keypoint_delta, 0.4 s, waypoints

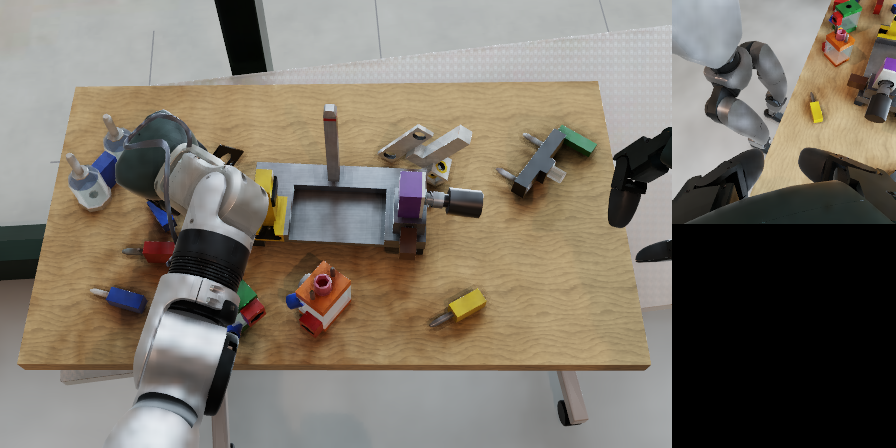R 224 554 274, -60 73 -33, -35 13 93, 27, tips -26 60 124, -24 93 121, -53 37 50. L -153 683 428, 42 84 36, -67 1 75, 25, tips 18 65 118, 21 97 117, 49 35 46. Camera 803, -3 89 46, 100 3 0

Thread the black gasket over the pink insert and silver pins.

R500500500502499494497501506t500501500i500499500 L500503501511500486491499508t498506498i499495499
